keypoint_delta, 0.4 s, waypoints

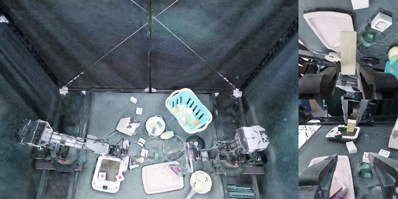R 110 1129 188, -99 9 -9, -9 0 100, 52. L -56 1120 181, 71 69 -11, -2 18 98, 26. Camera 1269, 0 90 43, 100 0 0

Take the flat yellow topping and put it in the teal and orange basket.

R491491502495489512503489512 L509497510555415496551422520
